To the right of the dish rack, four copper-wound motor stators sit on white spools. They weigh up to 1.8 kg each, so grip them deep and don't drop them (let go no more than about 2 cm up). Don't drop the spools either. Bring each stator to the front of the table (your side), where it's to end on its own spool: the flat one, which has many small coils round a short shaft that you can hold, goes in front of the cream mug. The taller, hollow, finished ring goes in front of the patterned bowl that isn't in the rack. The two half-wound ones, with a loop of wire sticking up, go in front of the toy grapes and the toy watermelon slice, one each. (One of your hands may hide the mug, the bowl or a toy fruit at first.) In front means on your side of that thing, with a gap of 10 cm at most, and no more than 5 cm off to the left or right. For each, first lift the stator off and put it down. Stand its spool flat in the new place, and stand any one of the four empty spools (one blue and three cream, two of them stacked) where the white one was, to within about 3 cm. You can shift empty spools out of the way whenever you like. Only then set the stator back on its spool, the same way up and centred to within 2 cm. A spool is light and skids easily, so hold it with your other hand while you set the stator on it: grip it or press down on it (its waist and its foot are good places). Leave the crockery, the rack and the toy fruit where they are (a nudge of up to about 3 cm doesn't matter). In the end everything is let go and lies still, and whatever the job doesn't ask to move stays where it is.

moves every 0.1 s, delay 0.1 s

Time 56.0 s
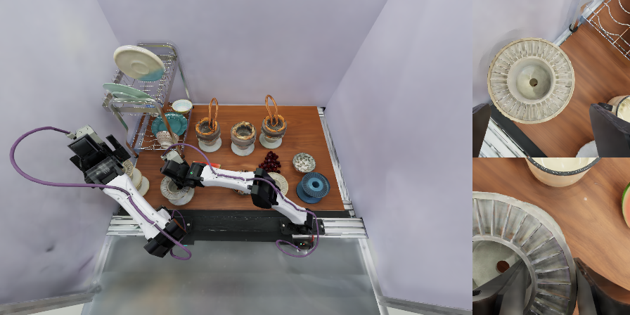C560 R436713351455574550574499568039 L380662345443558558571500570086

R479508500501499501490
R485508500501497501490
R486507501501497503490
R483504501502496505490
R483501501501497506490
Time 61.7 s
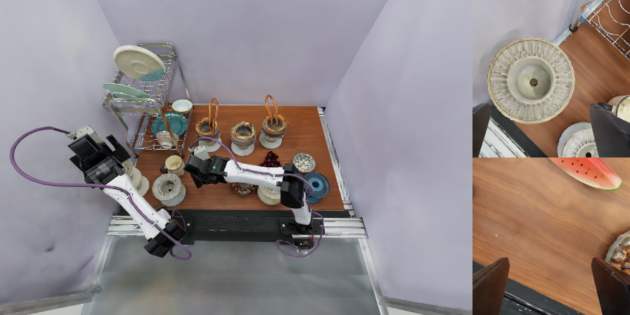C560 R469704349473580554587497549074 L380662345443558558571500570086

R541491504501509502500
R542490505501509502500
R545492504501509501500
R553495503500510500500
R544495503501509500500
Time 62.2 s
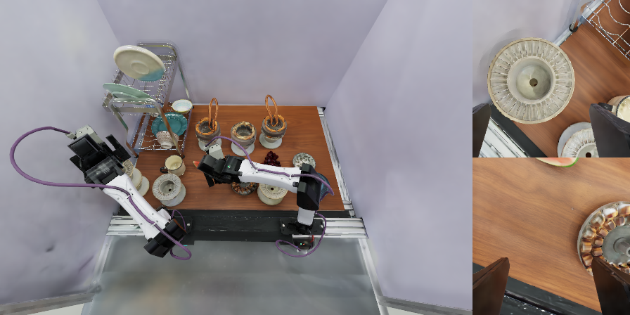C560 R483702349478581555591497541074 L380662345443558558571500570086

R545495503501509500500
R548497501500509499500
R557502500499510498500
R548500501500509498500
R548499500500509498500
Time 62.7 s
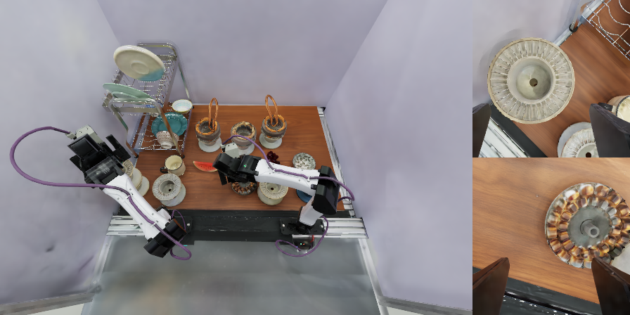C560 R498701350482581556595499532074 L380662345443558558571500570086

R549501498499508498500
R558505498498509497500
R550504498498508497500
R548503497498508497500
R548506495497508497500
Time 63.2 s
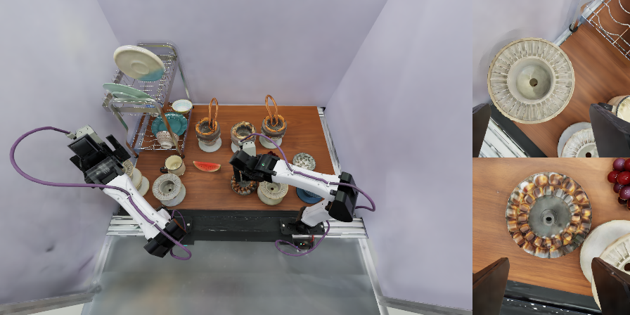C560 R513699352487581558598500522074 L380662345443558558571500570086

R557510493496509496500
R549508494496507497500
R547507492496506498500
R547509491495506498500
R554513490494507496500
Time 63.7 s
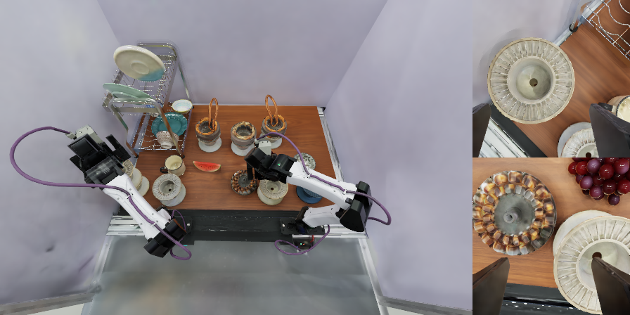C560 R527699352493581558599501511074 L380662345443558558571500570086

R546511490495504496500
R544511489495503496500
R545513488494503496500
R552515487493505496500
R544513487494503496500
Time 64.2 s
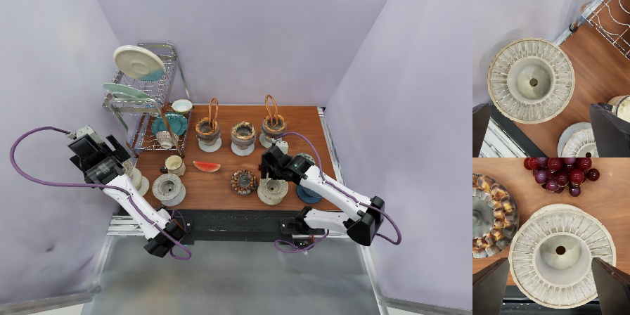C560 R544699352499582557600501500074 L380662345443558558571500570086

R542513486494502497500
R542514486493502497500
R549517485492504497500
R540515486493502497500
R537516484493500498500
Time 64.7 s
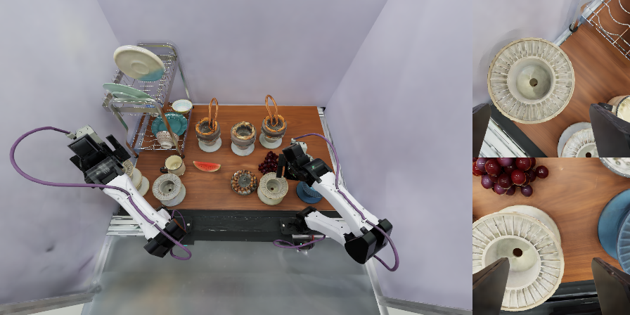C560 R561700352507583555599501487074 L380662345443558558571500570086

R537516484493500499500
R543518484493502499500
R534516485494500499500
R530517485493498500500
R531518486493498501500
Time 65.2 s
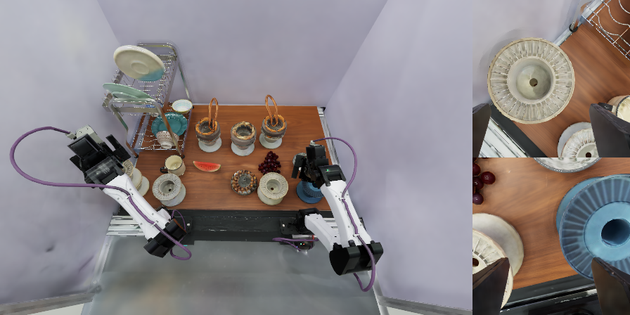C560 R577701350513584552597500476074 L380662345443558558571500570086

R538520485493501502500
R529518487495499501500
R525517490496497502500
R521516493497496502500
R524516494498499502500
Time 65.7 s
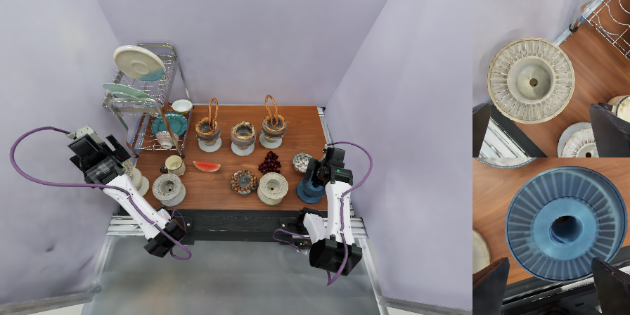C560 R591704346518587546595498468074 L380662345443558558571500570086

R522516495498499502500
R514515497499496502500
R511514498499496502500
R508512499500496502500
R506512499500497502500
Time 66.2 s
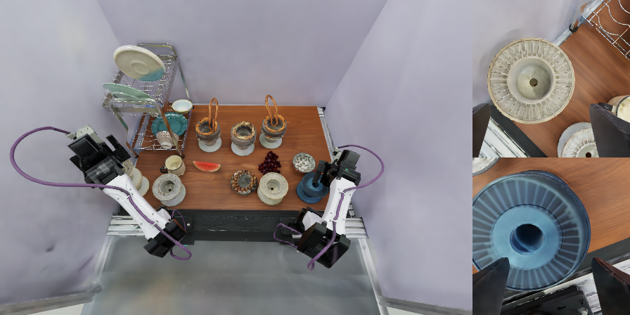C560 R601707343520588542592498462074 L380662345443558558571500570086

R505512499500497503500
R504511498500498503500
R504511498500498503500
R504511498500498502500
R502510499500497502500
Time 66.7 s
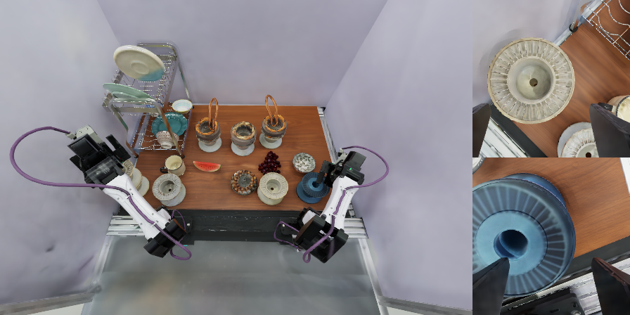C560 R605708343520589541592498460074 L380662345443558558571500570086

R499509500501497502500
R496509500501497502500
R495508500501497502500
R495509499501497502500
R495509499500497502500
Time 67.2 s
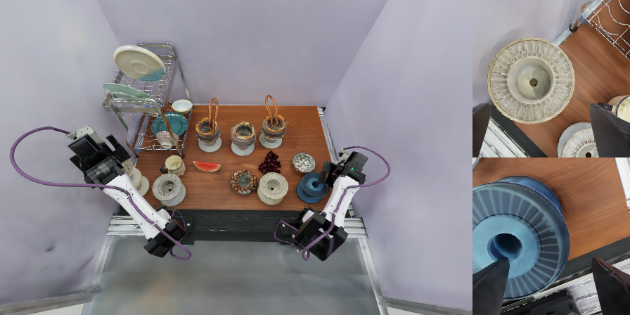C560 R607708343520589542592498460074 L380662345443558558571500570086

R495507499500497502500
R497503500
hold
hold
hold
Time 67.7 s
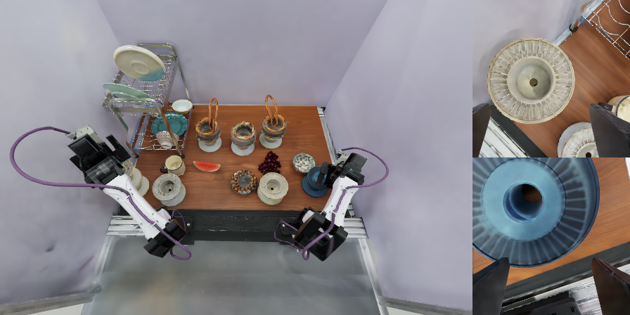C560 R605710343517589542593500463074 L380662345443558558571500570086

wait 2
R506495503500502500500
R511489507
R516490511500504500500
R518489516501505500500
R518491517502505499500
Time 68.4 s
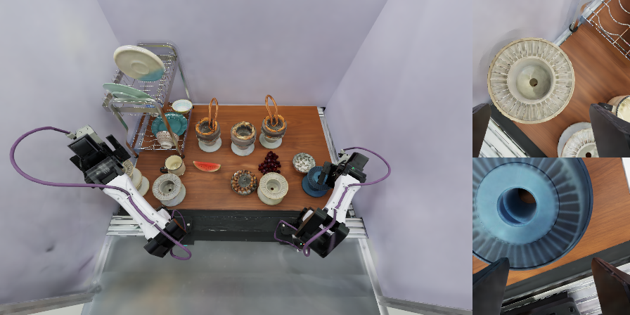C560 R607710344517590541592500461074 L380662345443558558571500570086

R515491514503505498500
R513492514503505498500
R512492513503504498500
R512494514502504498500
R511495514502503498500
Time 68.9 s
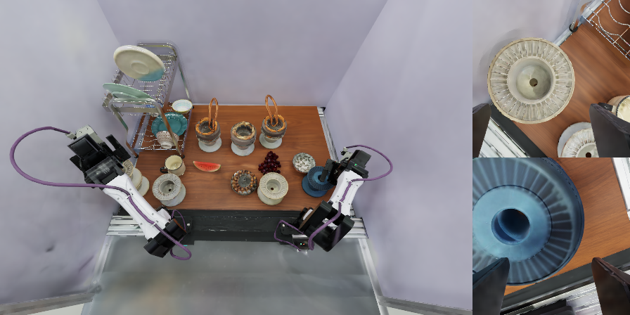C560 R610711347517590540591501459074 L380662345443558558571500570086

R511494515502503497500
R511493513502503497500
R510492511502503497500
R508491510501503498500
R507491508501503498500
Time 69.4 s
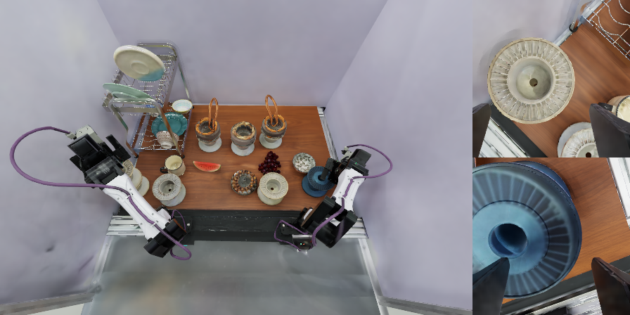C560 R612712349517590541591502458074 L380662345443558558571500570086

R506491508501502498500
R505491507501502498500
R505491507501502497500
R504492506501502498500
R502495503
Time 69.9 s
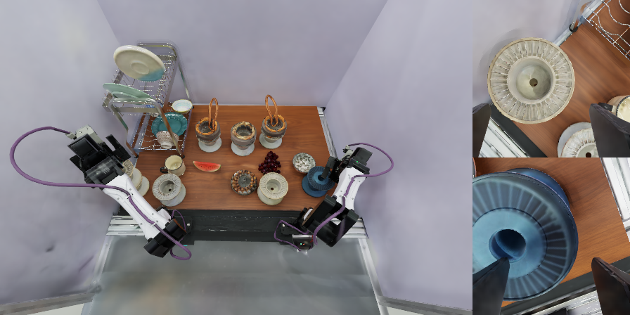C560 R613711350519589541590501456074 L380662345443558558571500570086

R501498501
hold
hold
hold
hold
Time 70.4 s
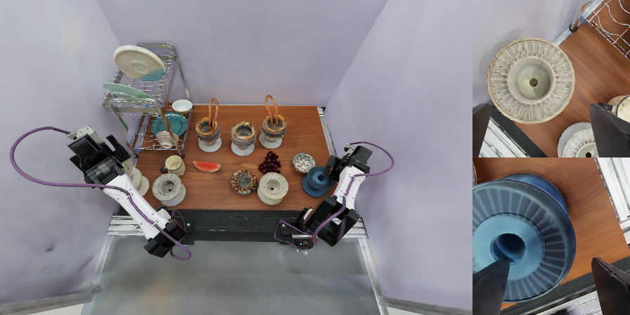C560 R614710351520589541589500455074 L380662345443558558571500570086

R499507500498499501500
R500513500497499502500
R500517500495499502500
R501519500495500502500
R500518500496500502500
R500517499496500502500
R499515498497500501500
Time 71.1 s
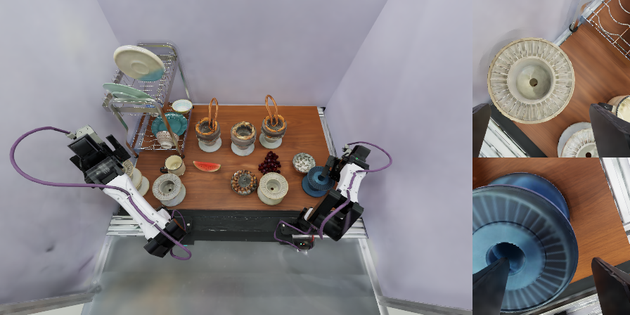C560 R614714352518591537590500456074 L380662345443558558571500570086

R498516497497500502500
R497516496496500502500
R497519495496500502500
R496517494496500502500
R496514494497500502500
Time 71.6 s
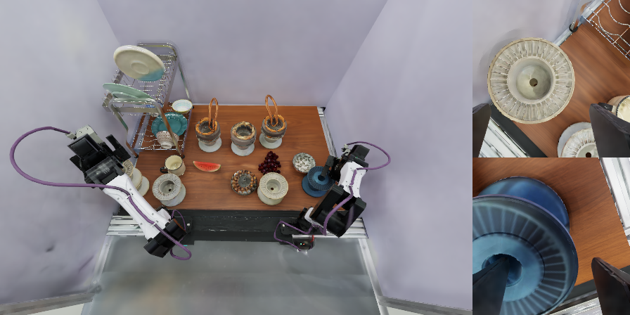C560 R615716353517592535590500456074 L380662345443558558571500570086

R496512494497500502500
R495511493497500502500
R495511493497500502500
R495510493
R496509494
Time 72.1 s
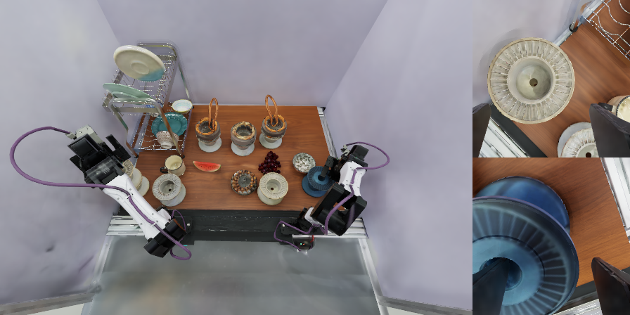C560 R615718353517592534590500456074 L380662345443558558571500570086

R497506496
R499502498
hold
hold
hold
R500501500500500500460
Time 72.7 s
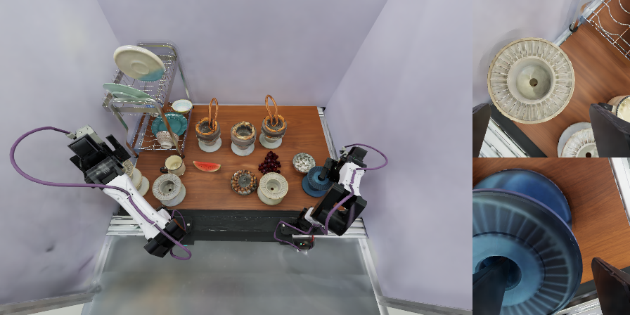C560 R614719351516593533590500456074 L380662345443558558571500570086

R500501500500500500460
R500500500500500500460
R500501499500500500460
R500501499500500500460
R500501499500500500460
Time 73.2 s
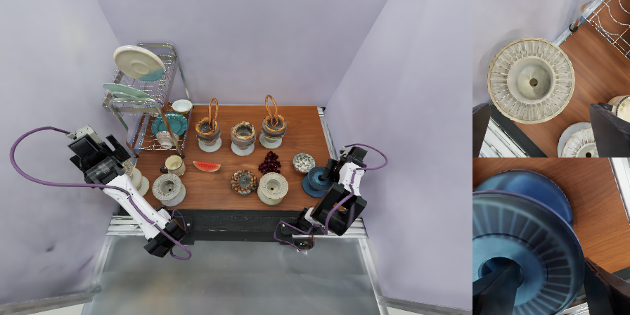C560 R614719352516593533590500456055 L380662345443558558571500570086

R500491499
R500481499499500500490
R499463500497500501490
R499446502496499502490
R500431510497499502490
R496429512496499503490
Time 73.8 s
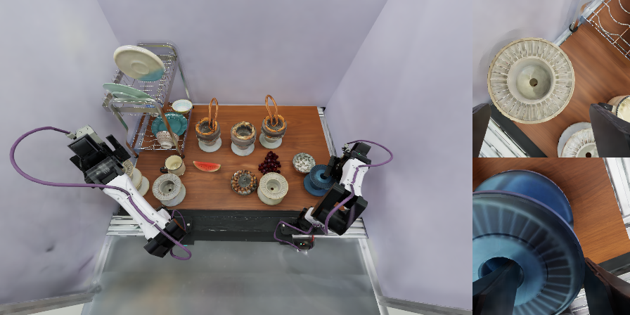C560 R615711352516594530590499456055 L380662345443558558571500570086

R490440518496500504490
R486450525497500504490
R486465531498501503490
R489475535499503502490
R492479538501504501490
